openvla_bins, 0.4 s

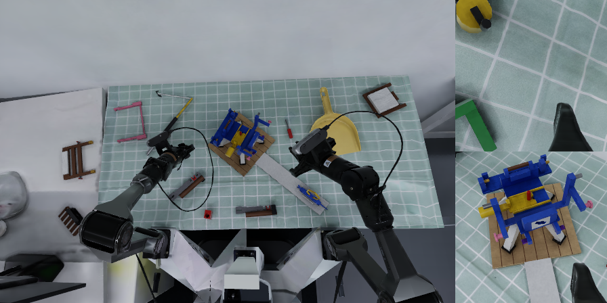R 195 -10 809, -43 -33 84, 78 -61 16, 20. L -168 -5 1044, 17 -25 95, 88 -41 -26, 34. Camera 1062, -6 -30 -95

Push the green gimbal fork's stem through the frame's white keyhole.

128 129 128 130 128 128 52 100 132 131 77 119 101 88
